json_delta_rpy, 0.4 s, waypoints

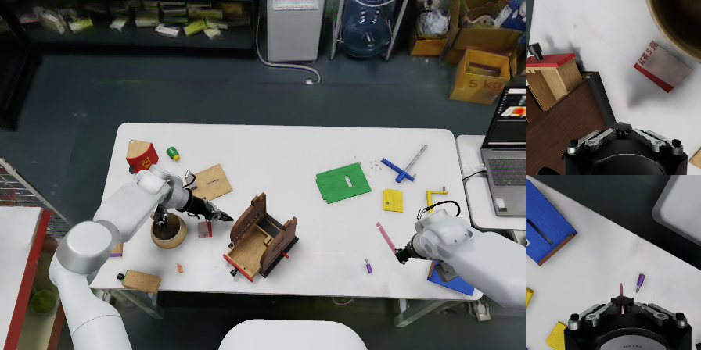R 427 -354 140, 17 8 -98, -48 88 -1, 3. L 562 125 39, -2 -70 -71, 72 48 -50, 0. Camera 48 -13 1338, 46 3 -89, 3 -100 -2

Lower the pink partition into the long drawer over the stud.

{"right": {"position": {"x": 120.1, "y": 103.1, "z": 49.6}, "rotation": {"roll": 7.5, "pitch": -10.8, "yaw": -13.8}, "grip": 0.00}, "left": {"rotation": {"roll": 0.1, "pitch": 0.0, "yaw": 0.0}}}
